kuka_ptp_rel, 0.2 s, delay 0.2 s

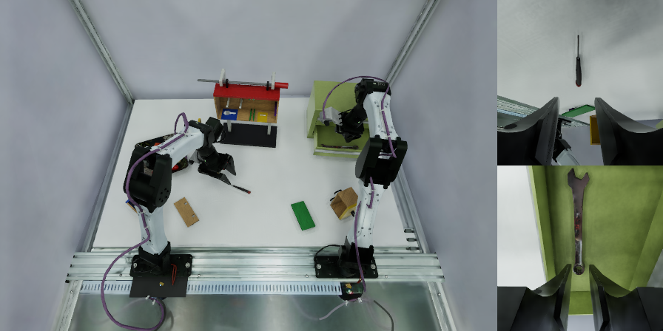R joints -9 135 132 -87 -15 -94, 456 -361 110, 5 25 -97, 100 -7 4, 22. L joints -23 114 85 -62 16 -88, 307 90 67, -11 -26 -96, 91 -41 1, 41. Camera -174 2 951, 51 1 -86, 1 -100 -1

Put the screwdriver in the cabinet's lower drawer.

R: GRIP(20.6)
L: PTP_REL {A1 -0.74, A2 1.35, A3 -1.53, A4 3.49, A5 0.66, A6 -0.23}
L: GRIP(41.6)
